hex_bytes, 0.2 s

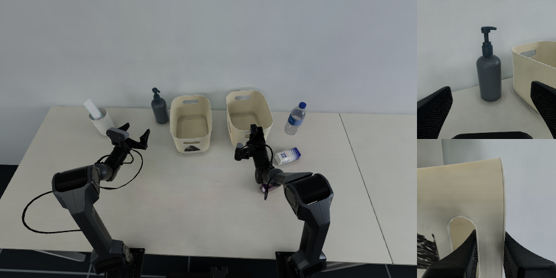R 179 782 569, -9 11 99, -1 -99 11, 23. L -308 792 580, 33 12 94, 94 1 -33, 91. Camera 952, -1 83 56, 100 1 0

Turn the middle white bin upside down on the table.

7EB8A77E98077FA821FFF800800800800800800206
